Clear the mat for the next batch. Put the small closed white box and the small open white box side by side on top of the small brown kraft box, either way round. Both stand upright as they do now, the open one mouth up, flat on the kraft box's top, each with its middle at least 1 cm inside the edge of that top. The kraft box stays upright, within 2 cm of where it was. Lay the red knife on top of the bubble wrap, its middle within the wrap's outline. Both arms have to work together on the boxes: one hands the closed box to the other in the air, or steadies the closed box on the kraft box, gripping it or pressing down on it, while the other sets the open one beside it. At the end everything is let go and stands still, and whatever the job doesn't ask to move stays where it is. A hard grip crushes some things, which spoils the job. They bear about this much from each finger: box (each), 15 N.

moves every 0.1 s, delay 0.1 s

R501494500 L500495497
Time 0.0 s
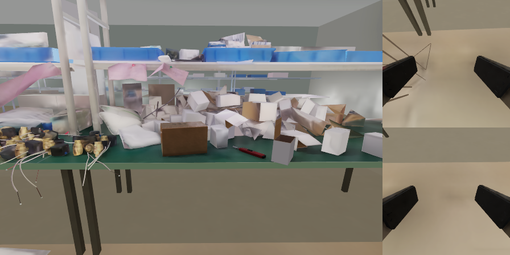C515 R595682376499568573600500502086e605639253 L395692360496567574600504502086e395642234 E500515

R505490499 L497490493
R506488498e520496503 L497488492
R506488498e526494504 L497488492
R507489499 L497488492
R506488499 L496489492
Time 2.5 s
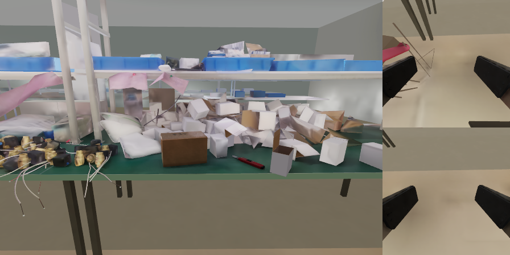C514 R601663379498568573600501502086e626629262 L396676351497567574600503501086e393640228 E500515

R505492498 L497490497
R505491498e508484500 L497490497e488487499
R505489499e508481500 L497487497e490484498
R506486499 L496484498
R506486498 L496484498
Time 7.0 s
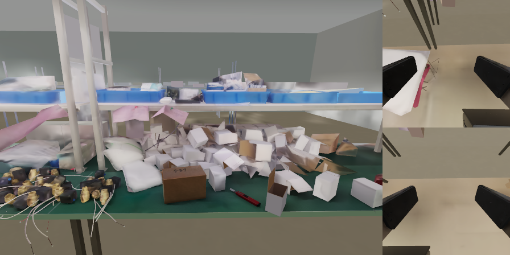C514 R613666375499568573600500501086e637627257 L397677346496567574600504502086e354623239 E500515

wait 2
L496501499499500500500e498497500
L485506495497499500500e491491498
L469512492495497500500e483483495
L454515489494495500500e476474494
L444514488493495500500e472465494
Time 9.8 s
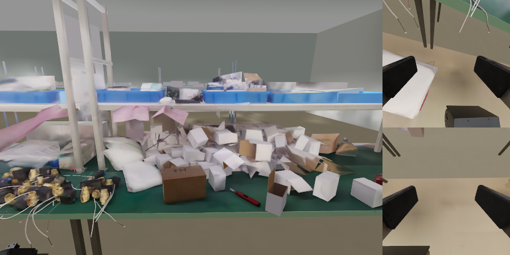C514 R613666375499568573600500501086e637627257 L370647369510573567596476512086e339556264 E500515

L513474521500498509500e517482524
L525472521500499510500e523481530
L540472518498500510500e529481534
L555476510496501510500e535483537
L569483498495503508500e540487537
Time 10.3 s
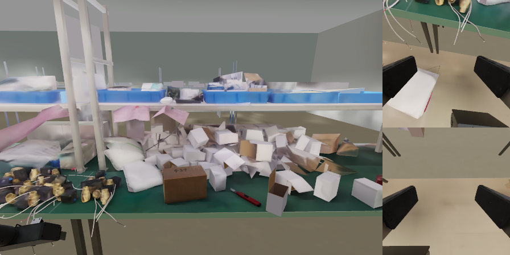C514 R613666375499568573600500501086e637627257 L385632380495575566599494515086e351548279 E500515

L578490486493506507500e542491535
L580497473490507507500e544496533
L577503462489508506500e543501529
L569506457489508505500e539503524
L556507458490507504500e534505519
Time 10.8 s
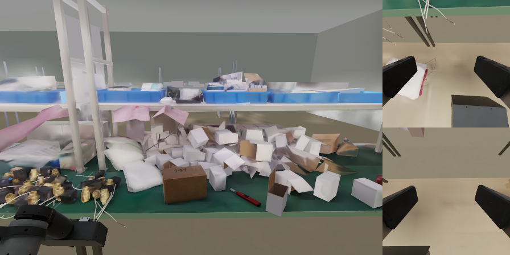C514 R613666375499568573600500501086e637627257 L426630366494584553600506502086e371546294 E500515

L541505464492506503500e525505513
L523503477495504502500e515503507
L509501491e506501503
L502500498
hold
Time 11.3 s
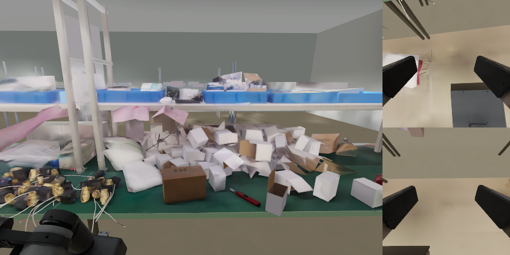C514 R613666375499568573600500501086e637627257 L437631356494588547599509495086e381547300 E500515

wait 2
L504496501e504500501
L519485502501499500500e515500505
L538472500502497499500e529500509
L553464491500497497500e541502511
L562463477497497496500e548504510
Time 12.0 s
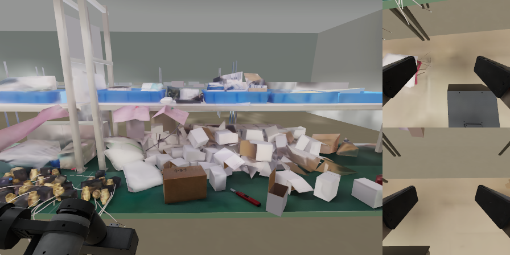C514 R613666375499568573600500501086e637627257 L451621355494588548600508498086e391548302 E500515

L564467462492498495500e552506508
L560473451488499495500e551509504
L549480447487500497500e546509501
L535487453488501498500e537508499
L520493469492501499500e522505499
